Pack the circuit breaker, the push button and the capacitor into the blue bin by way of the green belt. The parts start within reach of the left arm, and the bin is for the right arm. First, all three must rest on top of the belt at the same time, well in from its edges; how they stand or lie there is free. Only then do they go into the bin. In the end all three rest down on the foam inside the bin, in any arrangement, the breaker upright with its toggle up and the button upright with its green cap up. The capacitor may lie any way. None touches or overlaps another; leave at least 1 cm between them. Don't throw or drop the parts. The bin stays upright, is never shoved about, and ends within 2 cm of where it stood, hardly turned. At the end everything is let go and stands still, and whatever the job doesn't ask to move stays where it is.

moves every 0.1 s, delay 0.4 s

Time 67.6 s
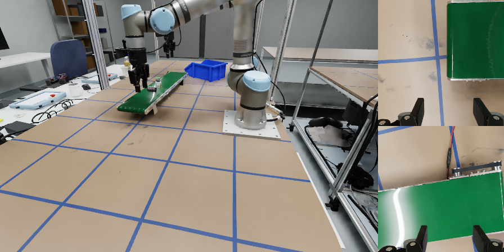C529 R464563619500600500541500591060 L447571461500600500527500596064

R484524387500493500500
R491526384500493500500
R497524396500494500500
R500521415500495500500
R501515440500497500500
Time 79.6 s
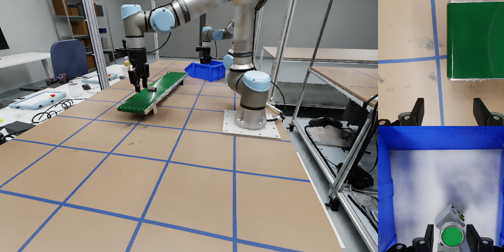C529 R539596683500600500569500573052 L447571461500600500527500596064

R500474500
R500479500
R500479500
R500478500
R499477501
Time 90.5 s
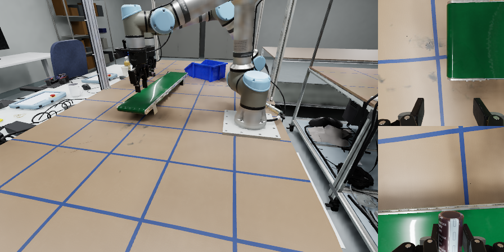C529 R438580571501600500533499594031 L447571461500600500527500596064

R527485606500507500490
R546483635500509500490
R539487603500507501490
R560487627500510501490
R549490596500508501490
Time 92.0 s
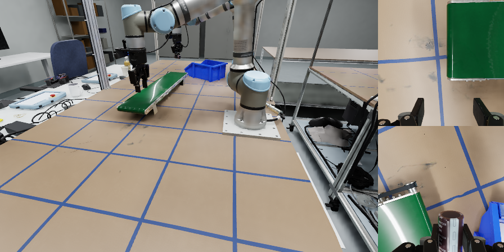C529 R483570675501600500557499582031 L447571461500600500527500596064

R585511534500508500490
R575511526500507501490
R557509518500506501490
R537506511500504501490
R522504506
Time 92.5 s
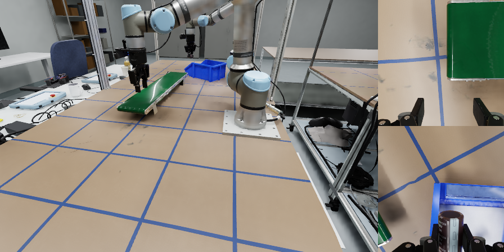C529 R508572690501600500564499577031 L447571461500600500527500596064

R511502503
R505500502
R502500501
hold
hold
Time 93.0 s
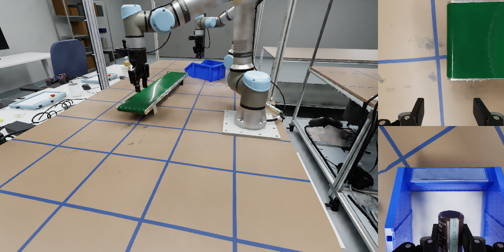C529 R525575696500600500568500573031 L447571461500600500527500596064

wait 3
R500505500
R500511500
R500517500
R500522499
R500524499
R500525499
R500524499
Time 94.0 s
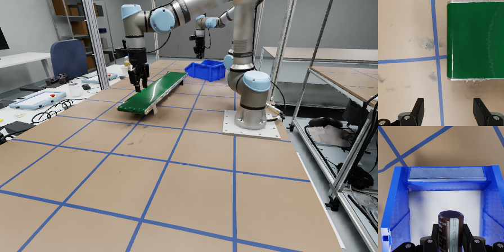C529 R525575696500600500569500573031 L447571461500600500527500596064

R500524499
R500524500
R500525500
R500525500
R500526499
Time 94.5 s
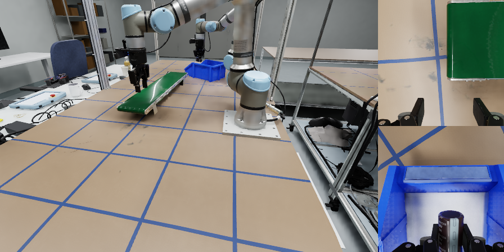C529 R525582696500600500569500573031 L447571461500600500527500596064

R500526499
R500524499
R500524499
R500524499
R500525499
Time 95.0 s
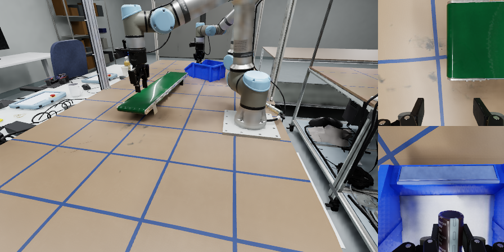C529 R525589696500600500569500573031 L447571461500600500527500596064

R500525499
R500525499
R500525499
R500524499
R500520499
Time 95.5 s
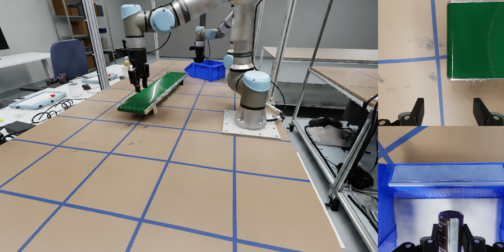C529 R525596696500600500569500573031 L447571461500600500527500596064

R500516499
R500511499
R500508499
R500505500500500499530
R500503500500500499530
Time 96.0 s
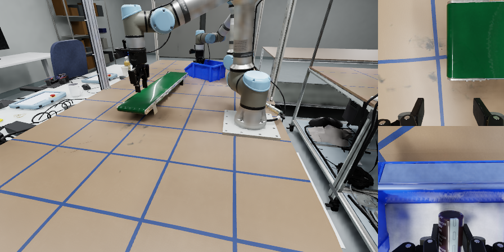C529 R525604696500600500569500573031 L447571461500600500527500596064

R500501500500500499530
R500500500500500500530
R500493500500500500530
R500487500500500500515
R500481500
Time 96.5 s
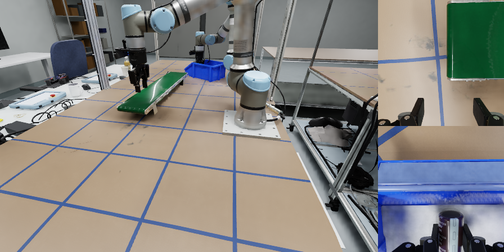C529 R525605696500600500569500573031 L447571461500600500527500596064

R500477500
R500476500
R500475500
R500476500
R500476500
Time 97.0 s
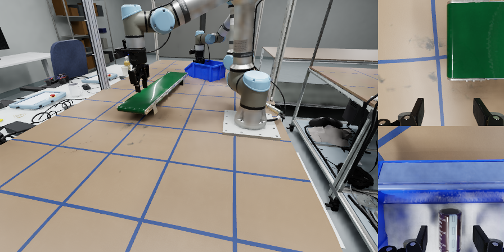C529 R525603696500600500569500573060 L447571461500600500527500596064

R500476500
R500475500
R500475500
R500475500
R500475500
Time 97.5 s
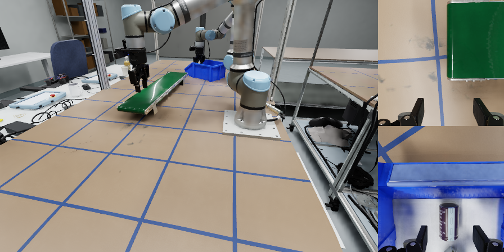C529 R525596696500600500569500573060 L447571461500600500527500596064

R500476500
R500476501500500500514
R500476501500500500514
R500475501500500500514
R500475500500500500514
